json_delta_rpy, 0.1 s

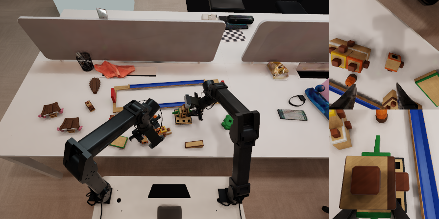R 419 -109 73, -4 64 -77, 100 5 -1, 31. L 266 106 126, 11 -9 -99, -61 78 -14, 52. Camera -93 41 915, 53 -2 -85, 0 -100 2

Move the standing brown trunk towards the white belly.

{"right": {"grip": 0.00}, "left": {"position": {"x": -3.7, "y": 4.5, "z": -7.2}, "rotation": {"roll": 2.4, "pitch": -1.1, "yaw": -2.3}, "grip": 0.61}}
